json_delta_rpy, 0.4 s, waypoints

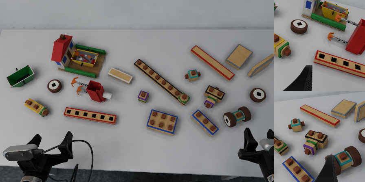R 177 -299 174, 91 0 -42, -4 -99 -9, 56. L 173 285 144, 92 -8 -39, 1 -97 23, 100. Camera 1 -6 849, 41 6 -91, 1 -100 -6

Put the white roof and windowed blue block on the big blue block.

{"right": {"position": {"x": 95.9, "y": 67.7, "z": 89.8}, "rotation": {"roll": -5.7, "pitch": 12.0, "yaw": 18.4}, "grip": 0.50}}
